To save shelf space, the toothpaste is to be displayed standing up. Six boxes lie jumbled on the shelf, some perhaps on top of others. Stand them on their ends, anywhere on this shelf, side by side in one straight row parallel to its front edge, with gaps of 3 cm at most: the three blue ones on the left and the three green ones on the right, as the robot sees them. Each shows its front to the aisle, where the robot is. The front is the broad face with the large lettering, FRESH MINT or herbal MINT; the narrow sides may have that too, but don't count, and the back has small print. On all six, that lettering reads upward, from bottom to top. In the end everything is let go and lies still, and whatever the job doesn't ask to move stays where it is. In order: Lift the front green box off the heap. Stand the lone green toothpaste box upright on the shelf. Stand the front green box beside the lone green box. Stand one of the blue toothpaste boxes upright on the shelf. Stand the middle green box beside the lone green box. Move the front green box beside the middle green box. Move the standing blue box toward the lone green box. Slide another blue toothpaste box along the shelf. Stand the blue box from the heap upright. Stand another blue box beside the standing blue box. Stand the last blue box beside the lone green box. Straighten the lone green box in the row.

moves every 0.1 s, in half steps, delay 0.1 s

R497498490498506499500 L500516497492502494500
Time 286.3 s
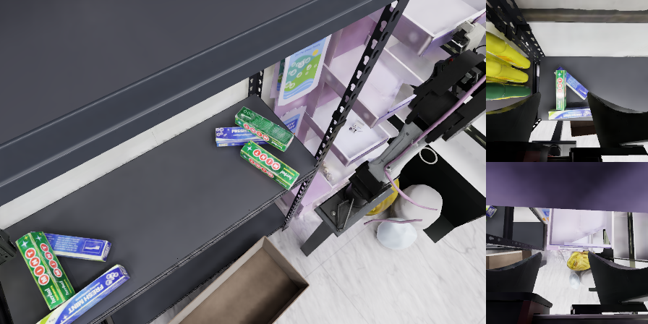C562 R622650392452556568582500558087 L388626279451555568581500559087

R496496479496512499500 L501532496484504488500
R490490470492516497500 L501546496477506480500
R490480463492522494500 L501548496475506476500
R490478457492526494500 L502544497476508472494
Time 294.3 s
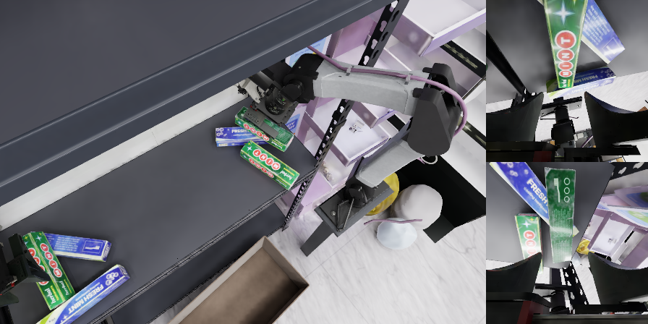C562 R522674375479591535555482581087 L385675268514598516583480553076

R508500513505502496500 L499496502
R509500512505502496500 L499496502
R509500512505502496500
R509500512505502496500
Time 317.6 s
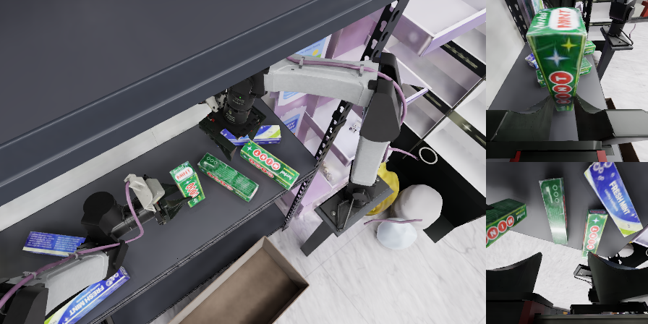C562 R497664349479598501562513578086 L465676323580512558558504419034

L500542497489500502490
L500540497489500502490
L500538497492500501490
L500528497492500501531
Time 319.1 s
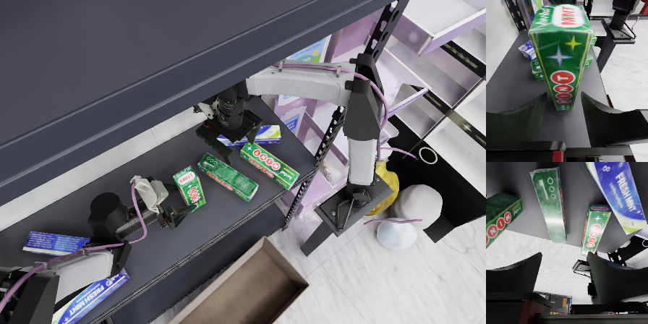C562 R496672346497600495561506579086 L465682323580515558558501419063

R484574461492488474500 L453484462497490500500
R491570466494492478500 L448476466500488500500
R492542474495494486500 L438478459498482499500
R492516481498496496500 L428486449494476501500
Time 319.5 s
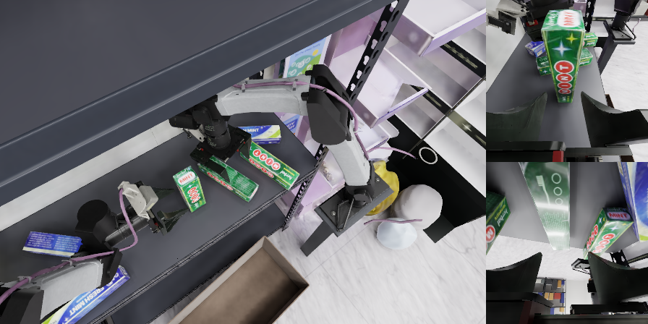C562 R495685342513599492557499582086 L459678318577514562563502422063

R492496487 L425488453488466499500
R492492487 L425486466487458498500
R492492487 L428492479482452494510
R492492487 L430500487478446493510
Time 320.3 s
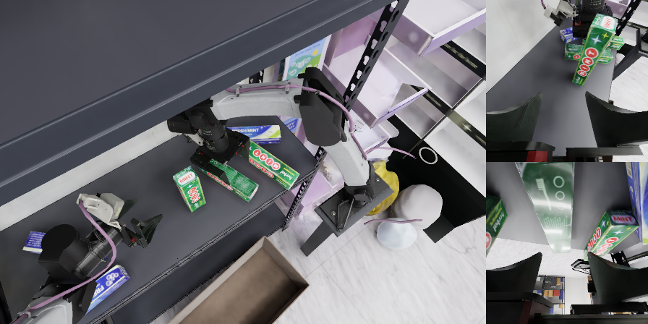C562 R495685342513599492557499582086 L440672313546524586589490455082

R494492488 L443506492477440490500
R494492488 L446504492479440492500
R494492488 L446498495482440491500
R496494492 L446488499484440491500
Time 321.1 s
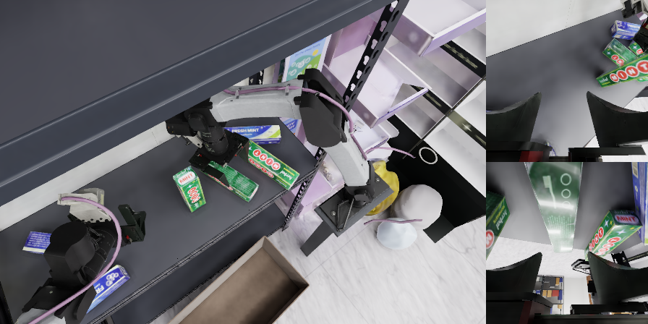C562 R494685341513599492556500583086 L427675310499547588598482511085

R497494498 L444472491492436494500
R497494498 L446470489494436495500
R498494499 L447470488496436495500
R500496497 L448474486498436496500
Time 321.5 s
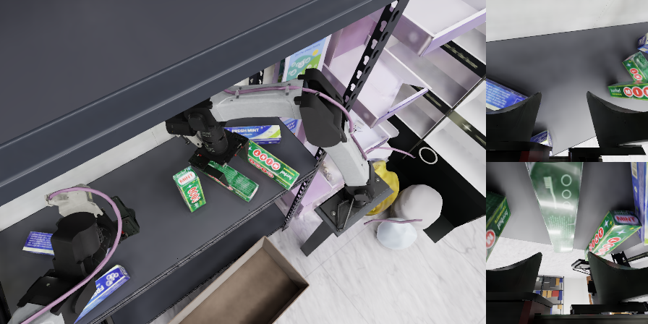C562 R494685341513599492556500583086 L421674307476555580590483539085

R500496497 L449480482497436498500
R500496497 L448486479494436498500
R500496497 L448490479494436501500
R500496497 L448488479497436500500
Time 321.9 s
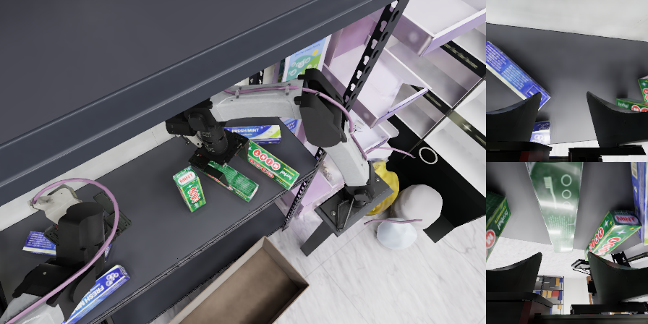C562 R494685341513599492556500583086 L414673303455562564575487565085

R500496497 L450488477499438502500
R500496497 L450488477500438503500
R501496498 L445492476501436506500
R500496500 L444496475502436507500
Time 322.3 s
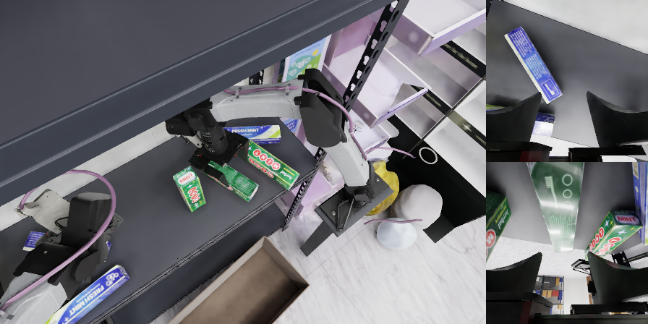C562 R494685340513599491556500583086 L408673298440567544555495584085

R500496500 L441502476503436510500
R500496500 L435504476503436510500
L447500488508452509500
L454506495511464508500
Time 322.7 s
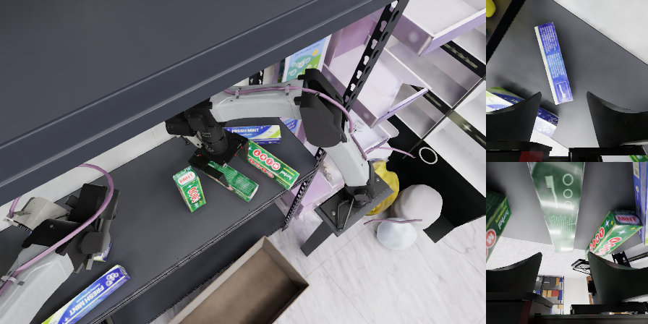C562 R494685340513599491556500583086 L401676294429567522530499596085

L458510493506474509500
L457516490500478510500
L461516488498482509500
L465514486497484510500
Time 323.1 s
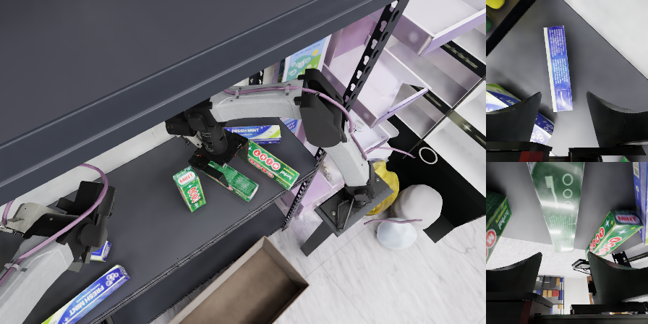C562 R494685340513599491557500583086 L398679293427567517520497598085

L468512486497486510500
L468514486496488509500
L468514486496488509500
L469516484496488509500
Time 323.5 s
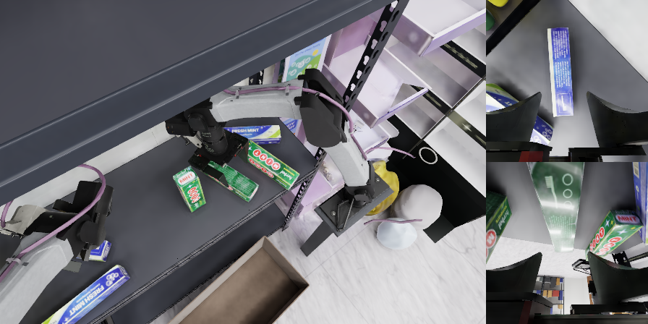C562 R494685340513599491557500582086 L396680293426566513516498599085

L472514484496490509500
L476510485496492509500
L478506483496492509500
L480506483494494511500
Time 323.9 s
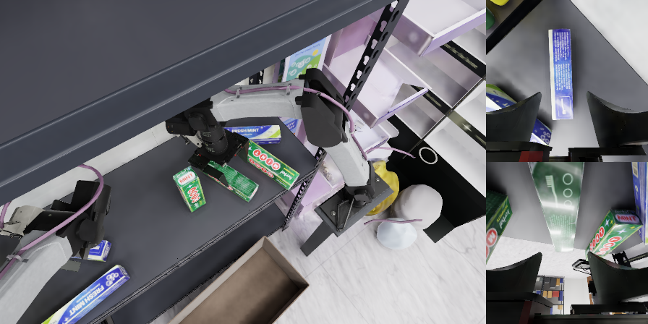C562 R494684340512599491557500582086 L395681293426566512514497599085

L480506483494494511500
L480506483493494510500
L480506483494494508500
L480506483494496508500
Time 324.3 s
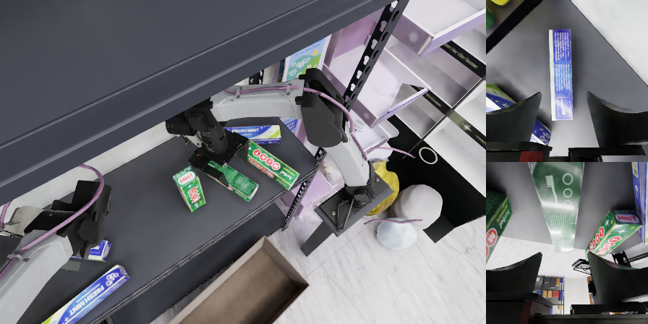C562 R494684340512599491557500582086 L395681293426566512513497599085

L480504483494496508500
L480504483494496508500
L482504484494496508500
L482504484494496508500
L482504484494496508500
L482504484494496508500
R501524498 L467528480494496511500
R502550497 L456552479494496511500
R511562496 L452564471488496509500
R520564493499500492500 L456564469482498507500
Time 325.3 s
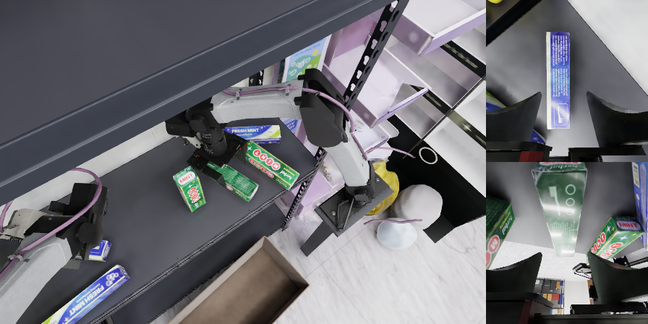C562 R493689341509599492557501582086 L390687294425564513510493599085

R518556493499500492500 L465554474484500508500
R518552493497500490500 L472546474485502506500
R518546493497500490500 L476540472485502506500
R518546493497500490500 L478534473485500506500
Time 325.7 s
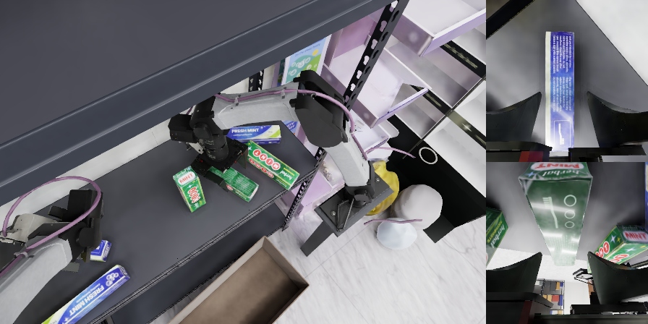C562 R493694340508599492557502582086 L386693295424564512511493599085

R518540493497500490460 L482526474485500504460
R518534493498500489460 L486518475486500505460
R518530493498500489460 L488514476489500504460
R518530493498500489460 L492512477490500503460
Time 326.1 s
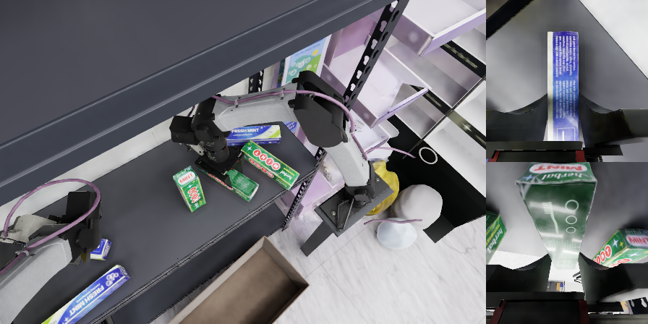C562 R493695340508599492557502582047 L385695294424564511511496599048

R518530496498500489460 L492512477490500503460
R518530496498500489460 L492512477490500503460
R520530497498500489460 L492512477490500503490
R518530496498500489460 L492512477490500503490
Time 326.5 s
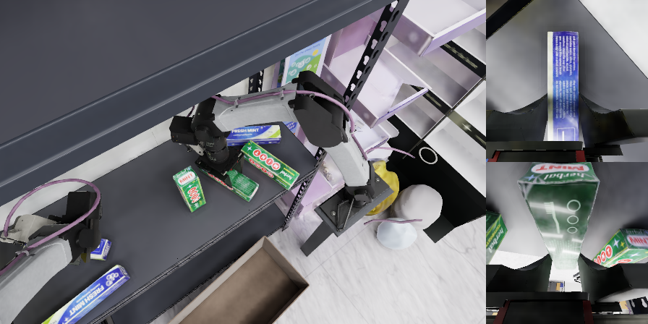C562 R493695340508599492557502582046 L385695294424564511511496599048

R520530497498500489490 L492512477490500503490
R520530497498500489490 L492512477490500503490
R520530497498500489490 L492512477490500503490
R520530497498500489490 L492510477490498503490
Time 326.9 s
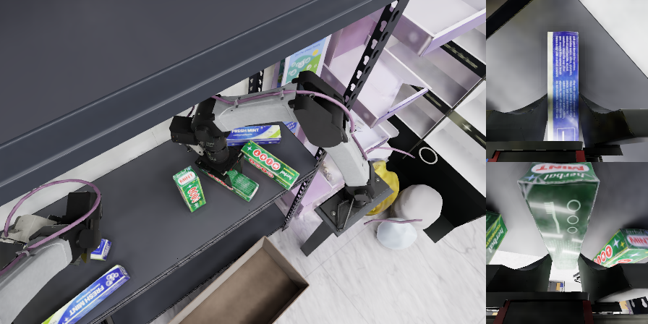C562 R493695340508599492557502582046 L385695294423563512511496599048

R515516496498500489490 L492496487490498503490
R511502498498500489490 L492484497492498501490
R506476499498500489490 L492454514493498502490
R496448502499500492490 L495428534
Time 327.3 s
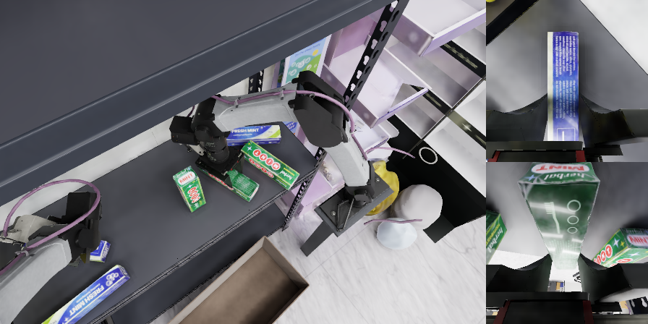C562 R495694339512599491557501582046 L384694291423564507511503599048

R479412504 L496386562509500502490
R471386506502500507490 L495352576516500502490
R474418505502500507490 L496384562518500503490
R476462505504500508490 L496428545518500503490
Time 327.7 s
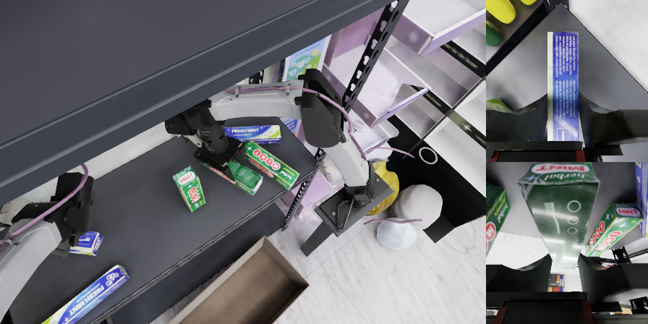C562 R494679340513599491557500582046 L384679298424564507511503599048

R488492503 L497464520510498503490
R493496502 L497468518509498504490
R494496501 L497468520510498503490
R494496501 L497468520512498504490
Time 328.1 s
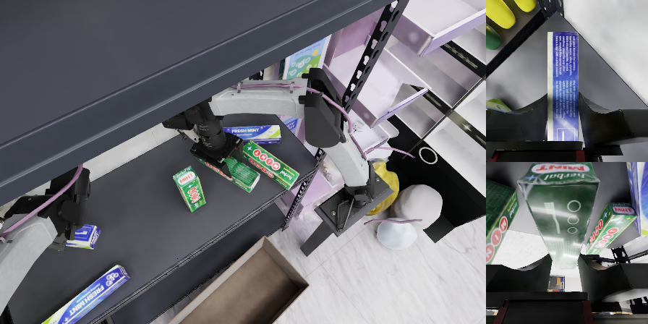C562 R493678340512599491557501582046 L384678298424564506511504599048

R493496500 L497468520512498504490
R493496500 L497468520510498503490
R494496501 L497468520510498503490
R494496501 L496468522512498504490
R494496501 L498468523512498504490
R494496501 L496468522512498504490
R493496502 L496468522512498504490
R482494511499494512490 L504466521513496492490
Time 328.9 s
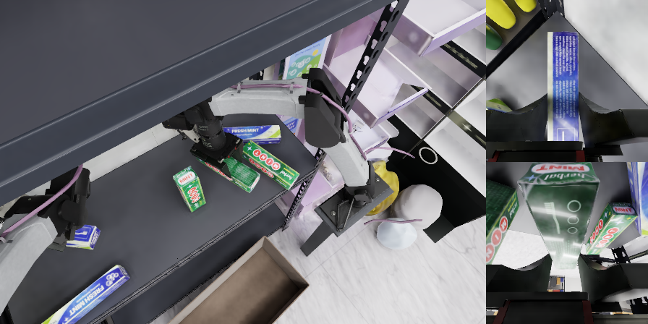C562 R493678340512599491557501582046 L384678298424564506511504599048

R469494522497488520490 L513466520516494482490
R456492532496480532490 L522462524521490468490
R451488536496474539490 L530462527526488459490
R447482538495470544490 L537458530529484454490
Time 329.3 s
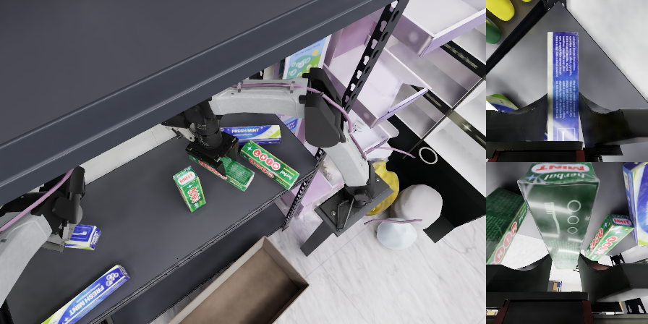C562 R486679342500600491551508586046 L386678297432574504509503600048

R452474534494468545490 L543456530532484451490
R451470526494466545490 L547452530531482448490
R450464520494464548490 L550450530532482447490
R448460516496464549490 L552444534532482447490
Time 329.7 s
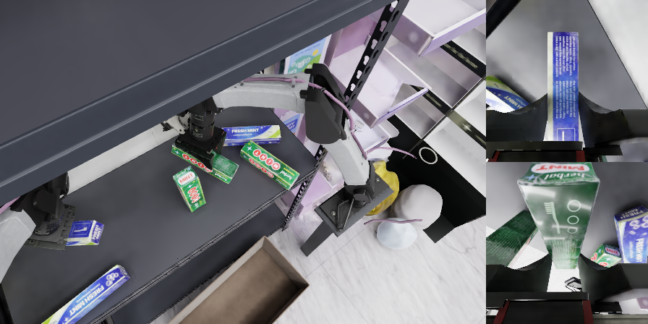C562 R475680347479597488535519592046 L391678297452588502501498600048

R450460513494464548490 L556440532534482445490
R450458510494464548490 L556436532532482444490
R450456507496464549490 L556434532532482444490
R450454500496464549490 L559430534531482446490
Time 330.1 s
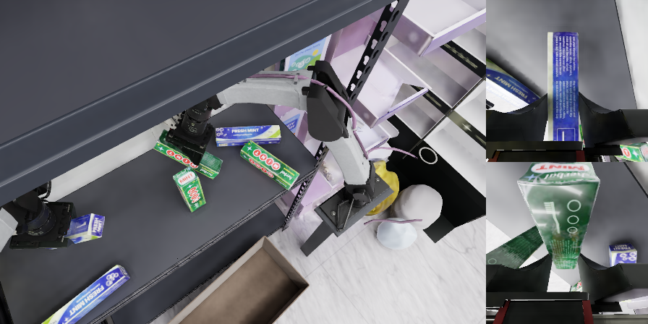C562 R465679350460590482515526595046 L397676297476597504491494599048

R451450496494464551490 L560428533529480444490
R451448488494462551490 L562426534529480444490
R454446485494462551490 L559426534529480442490
R457446480494462551490 L559424534528482443490
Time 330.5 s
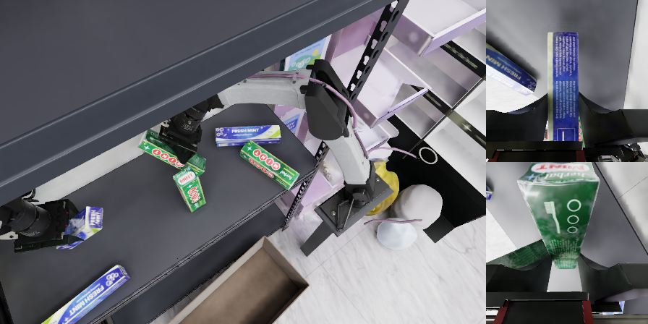C562 R455677349444578473494529596046 L403674298500600508480493598048

R461448476493462552490 L559420534528482443490
R468450473493464552490 L558420533526482445490
R472448471493464550490 L554420531525482446490
R482444471494464548490 L551424528522484447490
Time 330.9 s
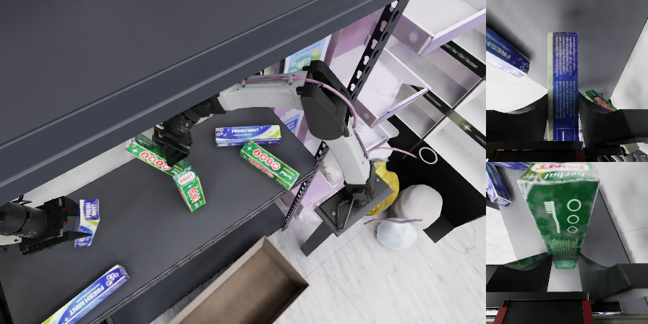C562 R447676345432562461472527592046 L409670300523596514470493595048

R483440472493464550490 L551428526520486450490
R492444474494466545490 L550438523517486450490
R496446475495468544490 L547446520516486452490
R501448478495470544490 L544466515513488452490
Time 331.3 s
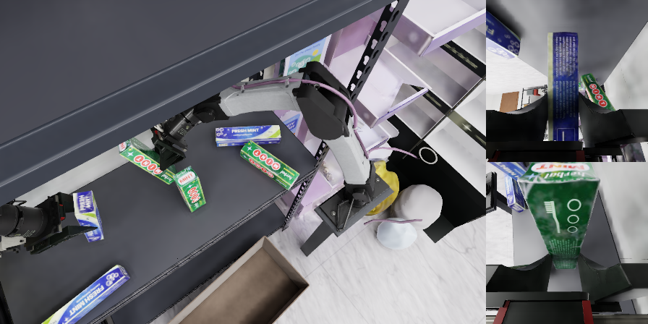C562 R442673341427546450454521586046 L414667302540590520463496593048

R506450479496470542490 L540480517513488452490
R513454482496472539490 L534496515512490461490
R515456486497472538490 L530508513508492469490
R523462490496472535490 L524510511506494475490
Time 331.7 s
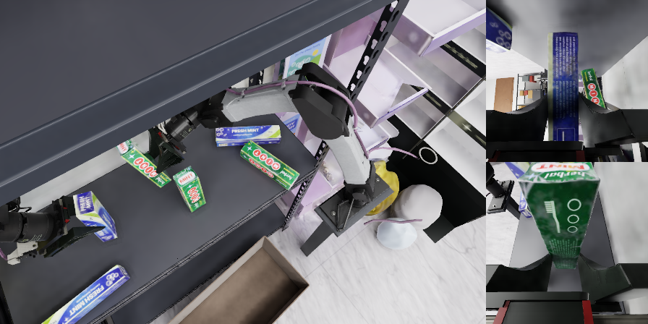C562 R440671338426530440441513580046 L416671303550583525460497591048

R528468493499474534490 L520508510504494478490
R534488498499476532490 L516508512504496481490
R538502499500478527490 L514508511503496482490
R534520501498482519490 L514506511504496485490
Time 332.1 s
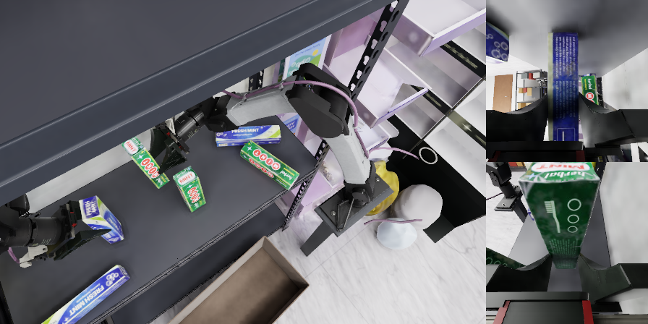C562 R443670337428518433432502573046 L417676303552581526459497591048

R528534503499486512490 L513512510501496486490
R519544504498490506490 L512518507498496489490
R516554505497494500490 L509522504496496492490
R514556508 L508522503495498494530
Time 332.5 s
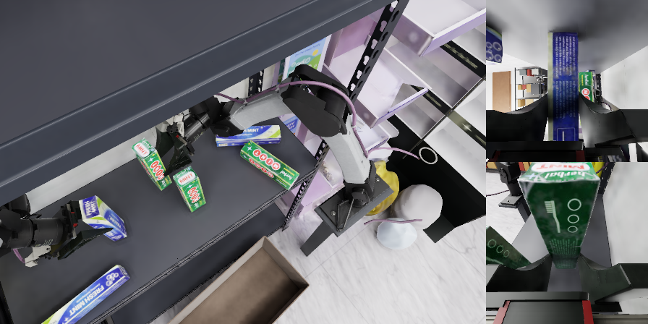C562 R445674337430513430429498570046 L418676304556578530458495591048

R511550508 L507522500494498495530
R510544510 L506520499492498494526
R511540508 L508502503496498495500
R511536508 L499480502502496497500
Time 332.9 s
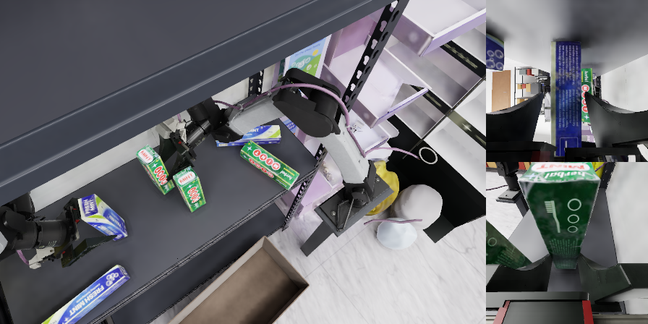C562 R445680337430513429429498570046 L418680304555579527458498591077

R511532508 L490466500508492499500
R511524508500498500531 L479444494516488502500
R511518508500498500531 L472420491524486505500
R511514508500498500526 L463402490528482509500
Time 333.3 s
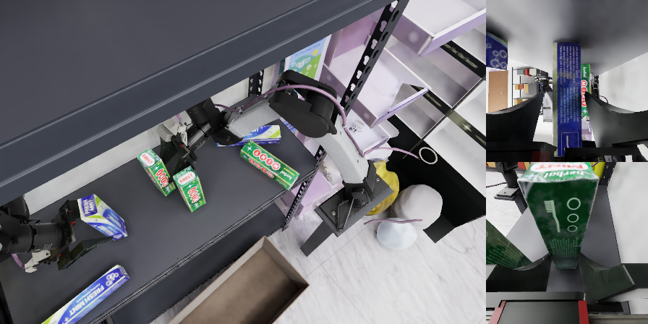C562 R445682337431513429428499570074 L414676302553578533454494589077

R510516510 L460402487530482510500
R510516510 L462412484526482509500
R517510518500502500500 L479440492518488503500
R522504524 L495464496510494500500
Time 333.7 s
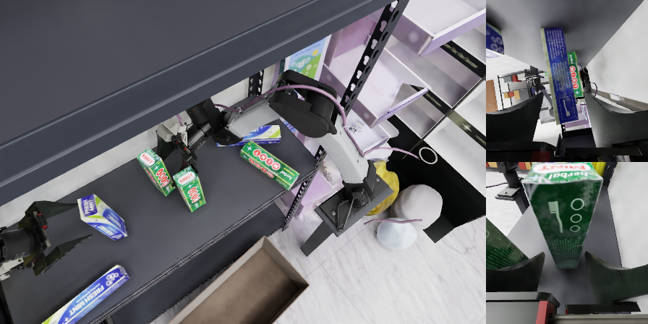C562 R445682337431513429428499570076 L407664300543576548447478582077

R532498534500506500500 L506480499505498496500
R535486536502508501500 L507482500
R530478530502506504500 L506478502505498496500
R524466525504504508500 L505478504505498496500
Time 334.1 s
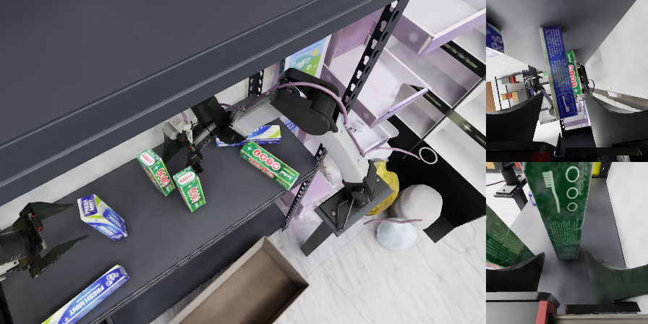C562 R449684341429515432431502572076 L407664300543576548447479582077

R522468524502504507500 L505478504505498496500
R525474524504504505500 L505478504505498496500
R524476525504504505500 L505478504505498496500
R523476522504504505500 L505478504505498496500
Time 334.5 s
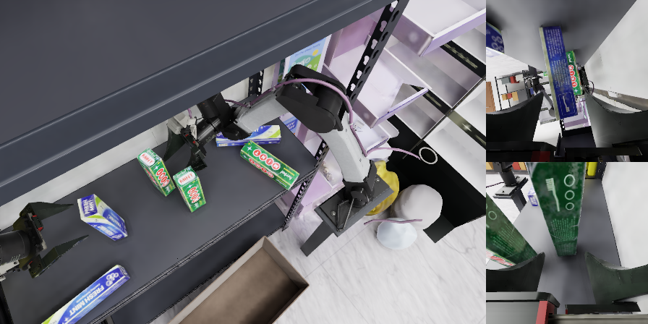C562 R451682343427515433433502574076 L407664300543576548447479582077

R522478521504504505500 L505478504505498496500
R523480520502504504500 L505480504
R520482517502502504500 L505484504
R515482514504502505500 L505488504
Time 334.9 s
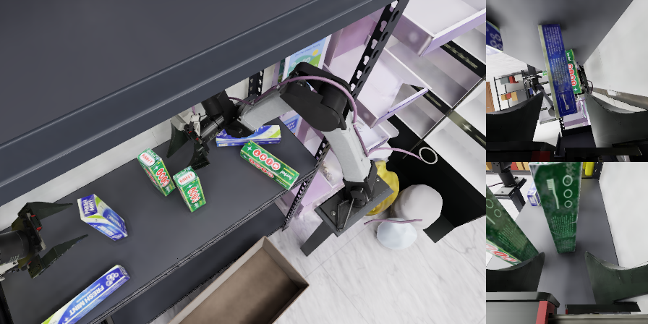C562 R453682345426515435434502575076 L407663300543576549446478581077

R513482510504500505500 L503488502
R511482508504500505500 L503488502
R511482508504500505500 L503490502
R511482508502500507500 L503490502
